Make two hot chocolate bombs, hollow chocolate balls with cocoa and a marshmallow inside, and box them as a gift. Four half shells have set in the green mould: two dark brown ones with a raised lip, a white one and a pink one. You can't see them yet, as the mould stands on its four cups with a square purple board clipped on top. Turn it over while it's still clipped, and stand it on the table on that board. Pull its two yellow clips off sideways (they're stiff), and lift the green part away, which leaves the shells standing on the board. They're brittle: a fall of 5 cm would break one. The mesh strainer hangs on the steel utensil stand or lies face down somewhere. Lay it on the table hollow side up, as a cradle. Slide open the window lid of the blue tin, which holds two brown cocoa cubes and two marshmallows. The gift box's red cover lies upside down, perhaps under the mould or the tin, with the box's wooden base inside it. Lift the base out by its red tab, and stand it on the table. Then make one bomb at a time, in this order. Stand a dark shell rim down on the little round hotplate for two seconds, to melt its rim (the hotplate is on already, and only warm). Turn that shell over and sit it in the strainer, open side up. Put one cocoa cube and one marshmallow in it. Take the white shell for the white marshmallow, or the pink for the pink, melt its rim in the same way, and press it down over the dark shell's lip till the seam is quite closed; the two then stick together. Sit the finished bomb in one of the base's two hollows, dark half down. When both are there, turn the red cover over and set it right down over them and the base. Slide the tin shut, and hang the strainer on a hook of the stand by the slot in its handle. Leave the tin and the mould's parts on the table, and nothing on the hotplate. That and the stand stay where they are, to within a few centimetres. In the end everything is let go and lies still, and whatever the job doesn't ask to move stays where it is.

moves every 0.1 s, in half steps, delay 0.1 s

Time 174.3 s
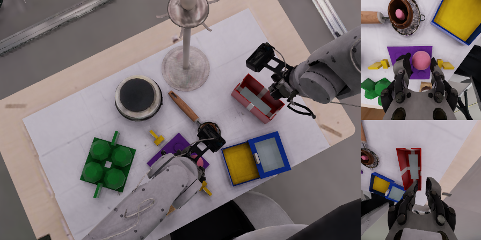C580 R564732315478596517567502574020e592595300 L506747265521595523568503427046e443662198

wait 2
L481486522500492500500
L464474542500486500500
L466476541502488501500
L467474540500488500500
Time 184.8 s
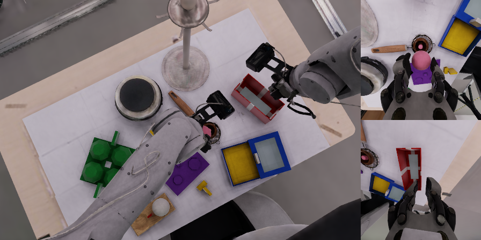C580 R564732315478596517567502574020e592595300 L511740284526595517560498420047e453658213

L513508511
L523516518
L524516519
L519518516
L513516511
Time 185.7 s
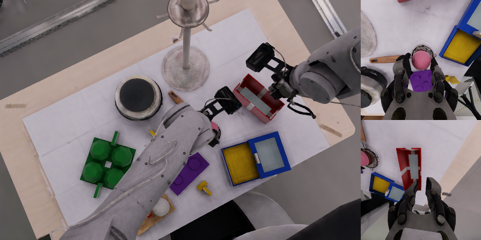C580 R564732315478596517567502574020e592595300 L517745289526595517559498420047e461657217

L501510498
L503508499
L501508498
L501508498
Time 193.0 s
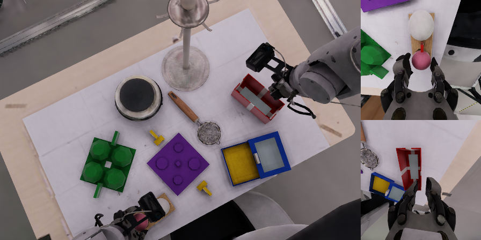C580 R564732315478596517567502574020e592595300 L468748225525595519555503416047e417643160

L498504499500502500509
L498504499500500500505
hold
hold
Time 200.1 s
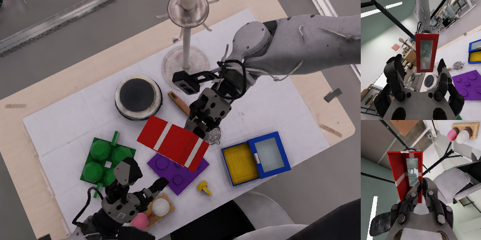C580 R502692272435519427558576469002e588621300 L482681256565483574556576468084e417640155

R493484496494502504498e511512496
R493484496492504503498
R494486495493502501498
R497492496
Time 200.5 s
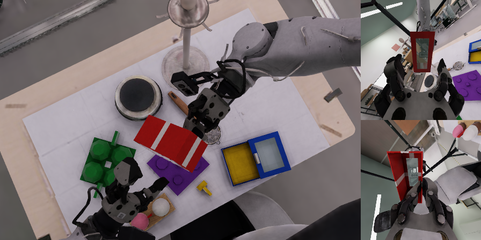C580 R501690271433515427556575465002e590622299 L482681256565482574557576469084e417641155

R498496499
R497496501
R497496501
R497496501
R497498501
R497498501
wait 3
L510500516
L516502530497498501500
L516502530
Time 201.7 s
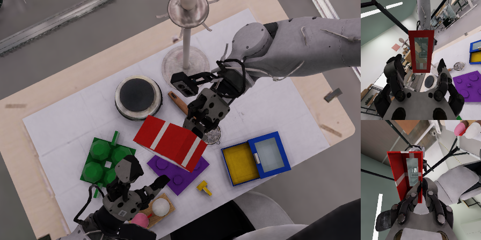C580 R501689271433514427556574464002e590623299 L483681258564483575557576469084e418642156

L515500523
L511502514
L508502511
L508504511
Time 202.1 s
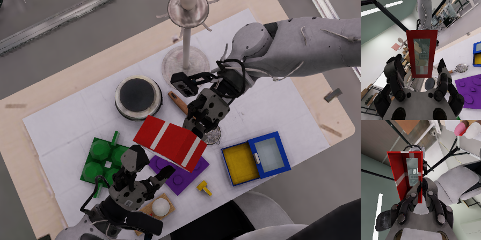C580 R501689271433514427556574464002e590623299 L486681263564483575557576469084e419644159

L507504512
L507504512
L507504512
L508502511
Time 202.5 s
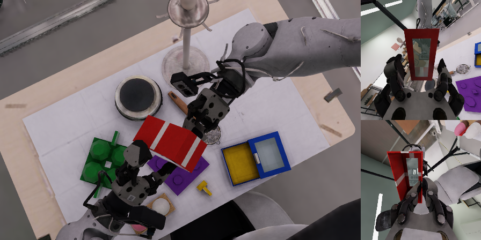C580 R501689271433514427556575464002e590623299 L487681265564483575557576469084e419646160

L505502504500498500460
L502502501500498500460
L503504499500500500460
L503502499499500502460
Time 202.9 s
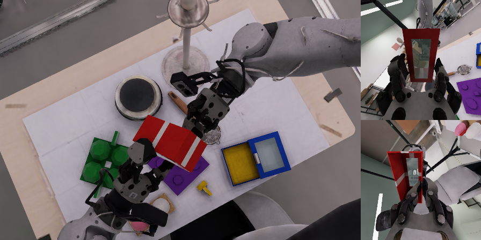C580 R501689271433514427556575463002e590623299 L488681266563483575557576469070e420647161

L501502498499500502460
L501502498500502500460
hold
hold
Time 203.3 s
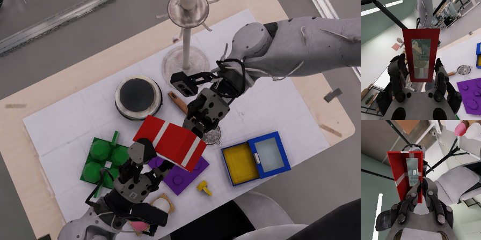C580 R501689271433514427556575464002e590623299 L488681266564483575557576470069e420647161

hold
hold
R500500500500500500522
R500500500500500500522
R500500500500500500516
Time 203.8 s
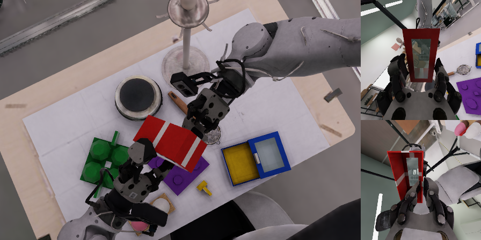C580 R501689271433514427556575464014e590623299 L488681266564483575557576469069e420647161

hold
hold
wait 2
R520496523
R539492543503500499500
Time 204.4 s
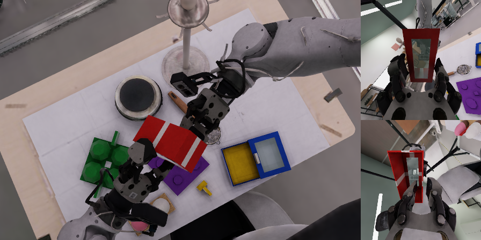C580 R502688271434514426556575464023e590622299 L488681266564483575557576469069e420647161

R536496549506502496500
R541514534517502488500 L494514484484496506490
R554530522529500481500 L488530470468492511490
R557538510533500478500e556462494 L486536460463492513490
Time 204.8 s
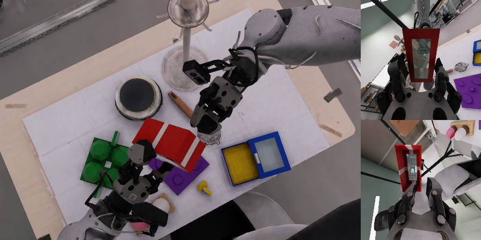C580 R510690278435524428560574470023e595619299 L487684265563491577555575464069e419644159

R553542501533500478500e554468491 L486536460463494511490
R548544492532500480500 L485534462463494511490
R547546490533498478500 L484534461465492512490
R547546485533498478500 L484534461465492512490
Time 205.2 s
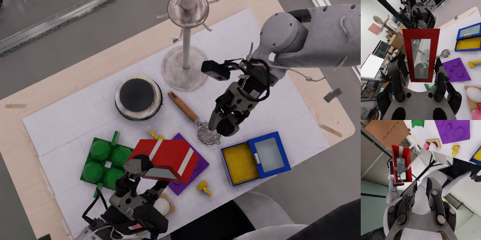C580 R520700278442551437572568489023e604612298 L484691257558518580551568448069e414635153

R545546484533498478500 L486536460463494511490
R546546483533498478500 L485534462463494511490
R545548482532498480500e530496488 L484532463465492512490
R544548479530498479500e526504488 L484532463465492512490
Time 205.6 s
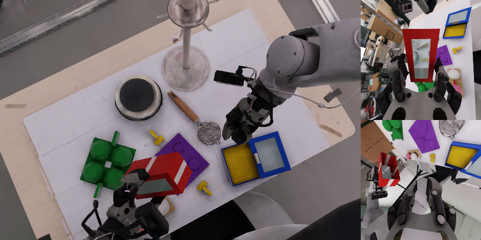C580 R530710275453574452583556506023e609607296 L481699250551544574549556433069e412628150

R542548478530500479500 L485532462465494512490
R543548476530498479500 L484532463465492512490
R546550474531498477500 L484532465465492512490
R544552473531496477500 L485532466465494512490
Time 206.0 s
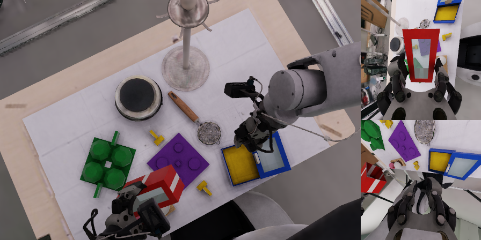C580 R539721272467590472591539517023e611609295 L478707242541567562549541423069e411626149

R544550468528496478500 L485530468465494512490
R545552471528496478500e480546504 L486530469465492512490
R545550471528496478500e477554502 L488528470468492511490
R525530477515498487500 L496516485481496506490
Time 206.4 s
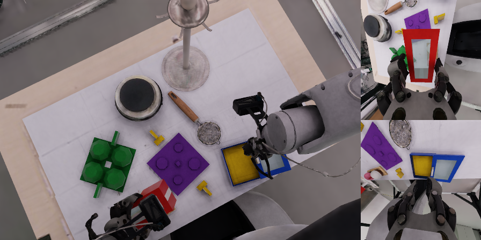C580 R548731269483598495595518526023e608614296 L474715234531585543551524417070e412628151

R520526477512498490500 L495514488484498506490
R524528492520498487500 L489518481479496506490
R525528481515498487500e462530506 L490518484481496506490
R516520486511498492500e461516508 L492514489487498505490
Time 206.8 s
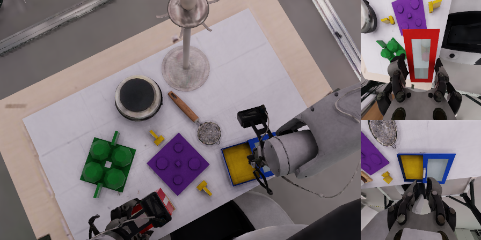C580 R553736266492599507596506528023e604622296 L473718230526591531552514416070e412631154

R510512494504498495500 L494512490489498504490
R504504497 L492514489488498505490
L496512489488498503490e509520504
Re473486509 L495510491489498504490
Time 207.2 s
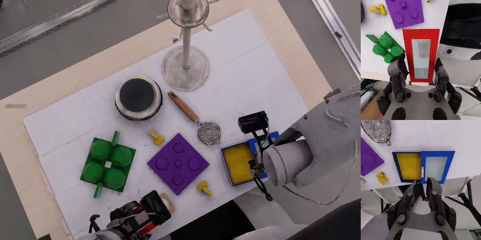C580 R554738265494599510596502529023e599623297 L472721228522595523553508416070e413634156

Re468482511 L495510491489496504490
R501500507 L496510489489498504490
R500500504 L495508493492498503490
L496506498
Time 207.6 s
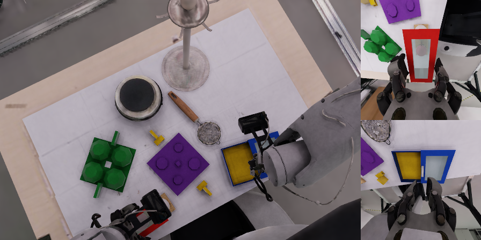C580 R555738264495599510596502528023e595621299 L471723226520597516554503416070e414637157

Re489494504
Re489494504
R500500504
R500500504
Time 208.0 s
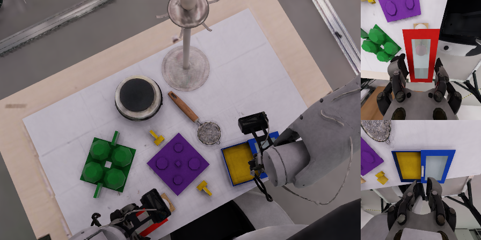C580 R554738264495599510596502529023e594621299 L471723226519597516555502416070e414638158

R500500504
R501500503
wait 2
L521518512503500499490
L540534526504498495490
L533526518
L511540505
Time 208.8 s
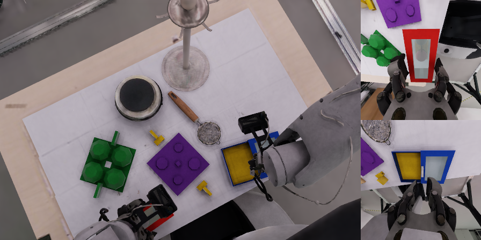C580 R555738265495599510596502529023e594621299 L475727229521596517555503417070e417642160

L500562500
L501552494
L502538496
L502538501
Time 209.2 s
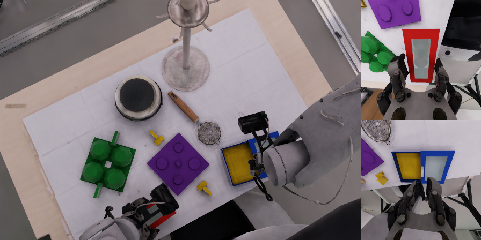C580 R555738265495599510596502529023e594620299 L475737229521596517555503417070e419646161

L501536498
L502526496
L501518498
L501516498
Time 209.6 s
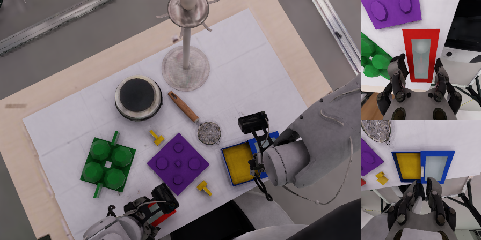C580 R555738265495599510596502529023e594620299 L476743229521596517555503417070e421648162

L501508498500500500515
L501506498500500500515
L499506497500500500512
hold
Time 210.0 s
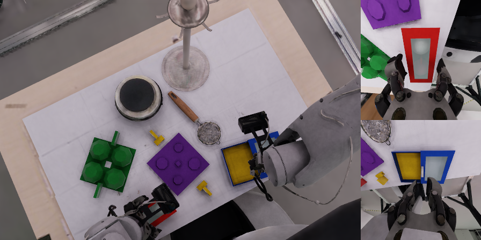C580 R555738265495599510596502529023e594620299 L476744229521596517555503417082e421649162

hold
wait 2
L494472495
L487442489
L490456497
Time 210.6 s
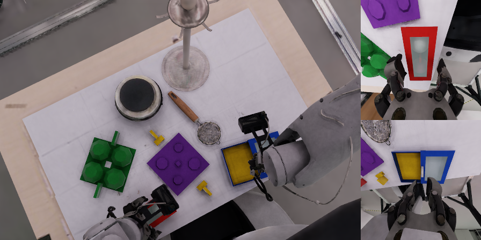C580 R555738265495599510596502528023e594620299 L475741228521596517555502417083e420647162

L496484503
hold
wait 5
R501530503 L481480497
R501560503502502501500 L464460491
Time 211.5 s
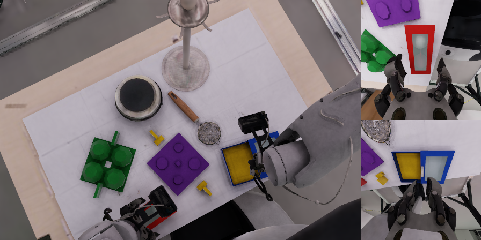C580 R554739265494599510596503528023e594621299 L474736227521596517555503417083e418644160

R504558497 L453450492
R501544494 L453446491
R496532498 L455450491
R484518492 L473472496
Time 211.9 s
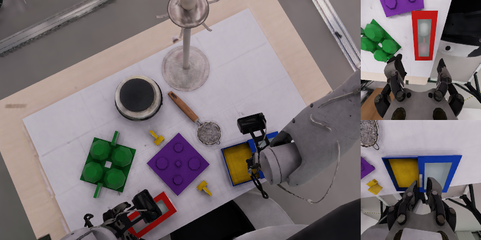C580 R555749266495599512596502527023e590627298 L465727225521596517555502417083e414635156

R472506489 L491492500
R452500483
R441500480
R431500477
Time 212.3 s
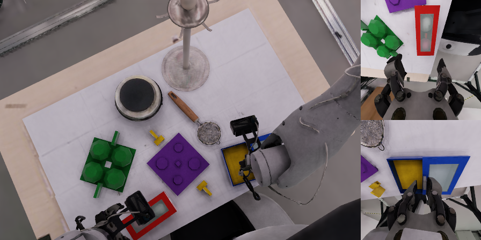C580 R549751264495599511596502527023e586631297 L463725225521596517556503417083e412631154

R430500475
R435500477
R442500478
R457500483
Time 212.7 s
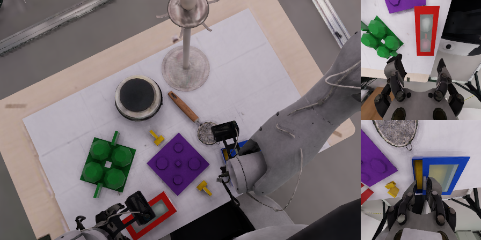C580 R537751261495599511596502527023e578634296 L463725225521596517555503417083e412631154

R469500487e462498497
R486486493e474482503
R494472499
R500470500
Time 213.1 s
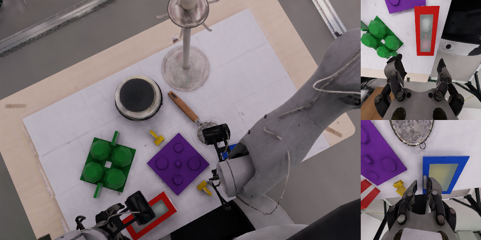C580 R532749259495599511596502527023e572634295 L463724225521596517555503417083e412631154

R501476498
R498480499
R498482499e486478506
R498484499e482474505
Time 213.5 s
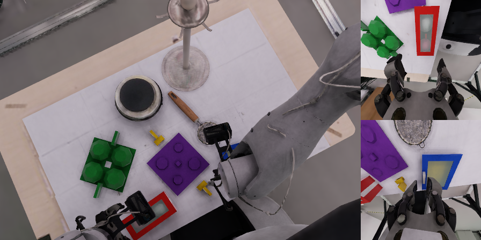C580 R533745259495599511596502527023e573630297 L463724225521596517555503417083e412631154

R500484500
R501484498
R501490498
hold
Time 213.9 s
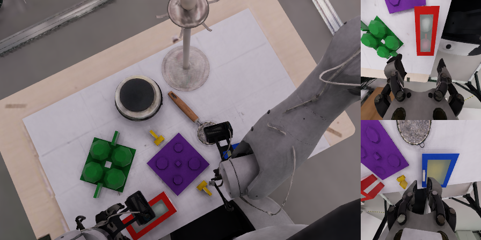C580 R533742259494599511596502527023e572627298 L463724225521596517555503417083e412631154

hold
hold
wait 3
R481502524504492502521
R465504550507486504521
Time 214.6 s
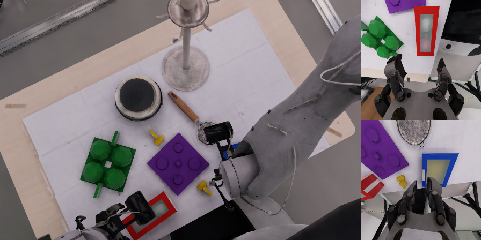C580 R533742260494599511596502529027e571626298 L463724225521596517555503417083e412631154

R470502548507488504513
R473502547507488504500
R467504555509484504500
R459504565511482505500e465474499
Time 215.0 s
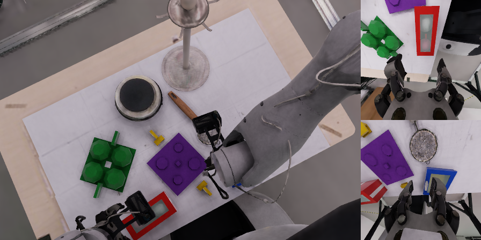C580 R526742269490598515592504538044e568623298 L463724225521596517555503417083e412631154

R458504564511482505500e466476497
R457502566512482503500
R458502564511482505500
R458502564511482505500
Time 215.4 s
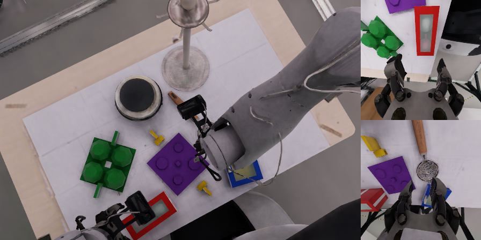C580 R518743282484597520587504550044e562619297 L463724225521596517555503417083e412631154

R462504564509482504500
R463504558509484504500
R478502540508490502500e495504497
R481502529505492503500e498506499
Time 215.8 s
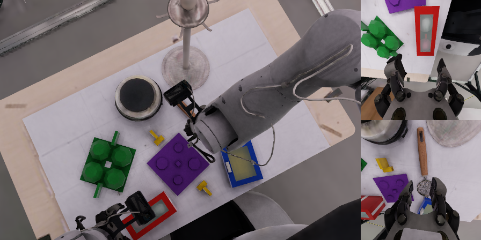C580 R510744294478595524580503559044e558617296 L463724225521596517555503417083e412631154

R481504526503492504500
R482504527504492502500
R487502522504492500500
R487502518504494502500
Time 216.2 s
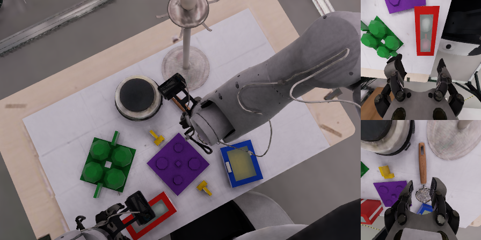C580 R507744300476594525577503564044e557617296 L463724225521596517555503417083e412631154

R490502515502496501500
R492502512502496501500
R492502512502494501500
R492502512
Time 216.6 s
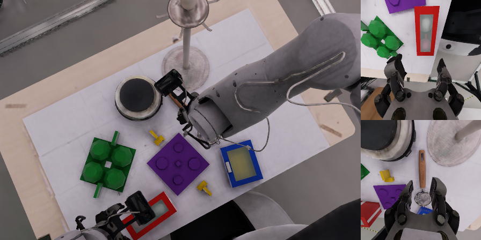C580 R505744303474593526575503566044e556617295 L463724225521596517555503417083e412631154

R492502512503496499500
R495502506
Re506506501
Re508506502
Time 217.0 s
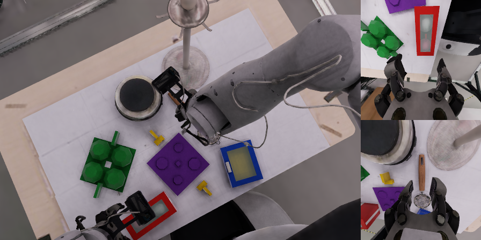C580 R503744305473593527574502567044e555617295 L463724225521596517555503417083e412631154

hold
hold
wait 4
R496524503
R492550507
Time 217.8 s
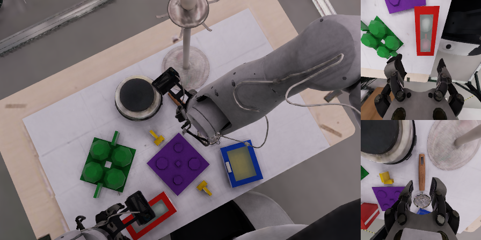C580 R503745305473593527574502568044e556619295 L463724225521596517555503417083e412631154

R491556505
R493548505
R494528504
R496518503
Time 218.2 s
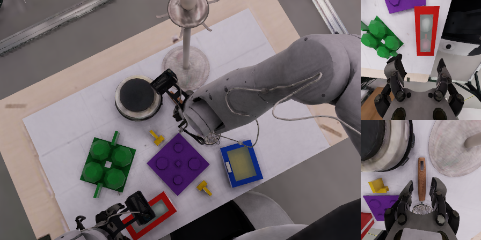C580 R502754307473593526574502567044e554627292 L463724225521596517555503417083e412631154

R496518503e503522495
R497514501502498501460e504516495
R499506497499500502460
R500500500499500502469
